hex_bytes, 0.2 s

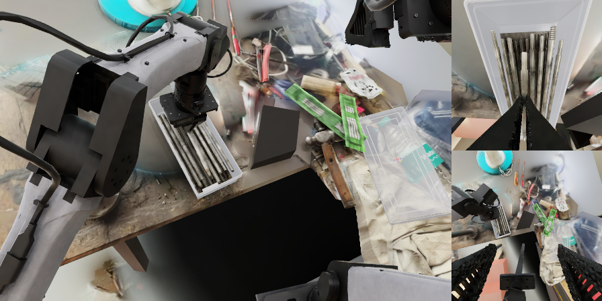R 224 238 302, -8 88 48, 98 -1 18, 94. L -10 598 380, -2 100 -2, 90 3 44, 7. Camera 663, 11 87 48, 99 -13 0

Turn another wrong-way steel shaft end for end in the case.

8008008008008008000008008078017FE7F6803FFF
